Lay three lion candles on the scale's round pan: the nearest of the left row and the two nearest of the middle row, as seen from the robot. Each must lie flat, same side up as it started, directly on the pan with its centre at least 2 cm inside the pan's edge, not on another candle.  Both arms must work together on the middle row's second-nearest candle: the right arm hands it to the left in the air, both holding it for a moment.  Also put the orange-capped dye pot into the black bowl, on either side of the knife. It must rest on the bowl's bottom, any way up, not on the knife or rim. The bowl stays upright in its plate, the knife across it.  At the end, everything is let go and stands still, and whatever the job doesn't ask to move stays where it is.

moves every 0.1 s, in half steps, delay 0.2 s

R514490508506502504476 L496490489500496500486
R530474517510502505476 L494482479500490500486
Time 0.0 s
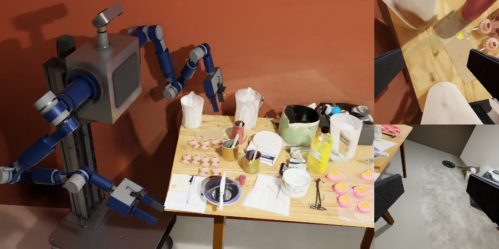C534 R474785532587537467475474407087e337768569 L540787720525596491466500406087e488771745

R549458529518504508490 L490468461500484500494
R561452537524506512500 L486458452500482500500
R569442541526506512500 L484454446499480498500
R571440542528506513500 L483452442499478498500
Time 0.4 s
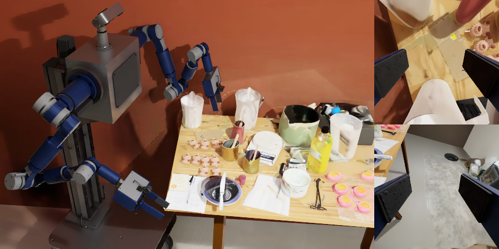C534 R481781536582548469475481405064e353775569 L537782714525597494473500404074e490769737

R573438541528506513500 L483452442499478498500
R574438543526506514500 L483452442498480501500
R572440544526504512500 L483454444498480501500
R569442542526504512500 L483454444499480498500
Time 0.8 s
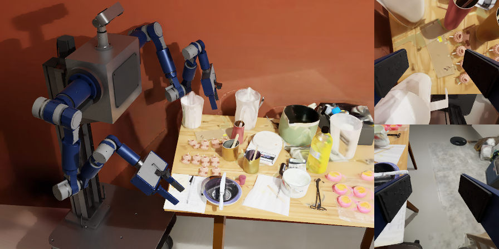C534 R494771544574563476471498404064e395781572 L533772702526596498489501401074e494763721

R553454534521504509500 L488464457499484498500
R541462525515502505500 L493474469500488500500
R522480513507502502500 L496488484500492500500
R508488505 L499498496
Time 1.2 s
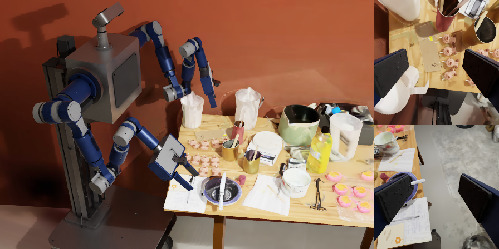C534 R506763551566573485467511406064e424771574 L530763692527596501501501400074e493756707

R503494501
R503494501
R503494501
R503494501
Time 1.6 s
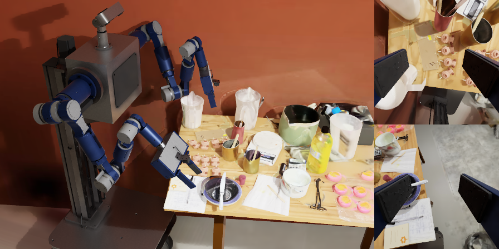C534 R508761552566574486466512407064e428768575 L529762690527596501503501400074e491755703

R503496501
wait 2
R506500504503500501500e504498499
R522506513504500500500e507496502
R543514524509500501500e507494506
R562524541511500502500e512490510
R577532557512502504500e513488512
R582542572512502504500e516486513
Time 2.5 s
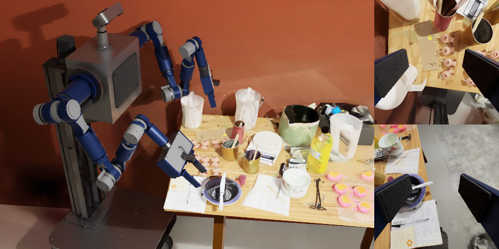C534 R514763556565575489466517408064e430767576 L530762690527596501503501400074e491755703

R585550584510500505500e514486514
R582558593508500505500e516484515
R576562600506502504500e516484515
R564568602501500504500e516484513
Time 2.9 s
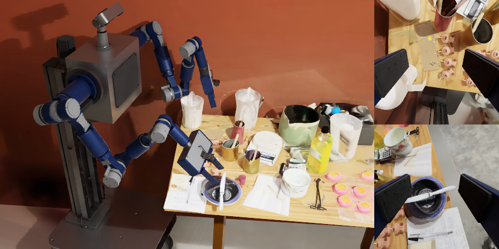C534 R532773572562578495464524410064e433765578 L530762690527596501503501400074e491755703

R552570598497498503500e516484513
R540566590e515484511
R531560576496498501500e514484510
R521552561e512486508
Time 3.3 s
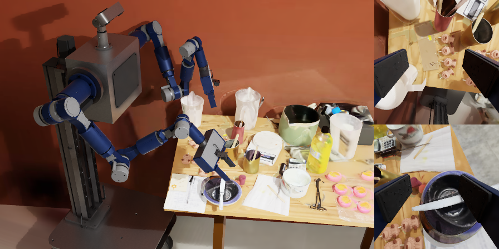C534 R544788593560580495462524410064e436761581 L530762690527596501503501400074e491755703

R514538542496500500500e507490508
R507522523e504494505
R504506509e503498501
hold
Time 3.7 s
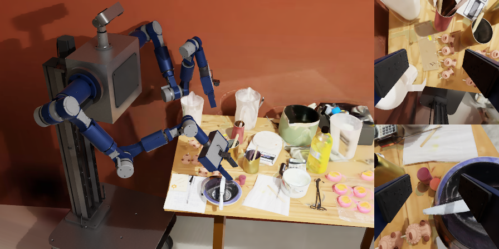C534 R548798604560580494462521410064e438759583 L530762690527596501503501400074e491755703

hold
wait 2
R515506511
R531512525
R537512531
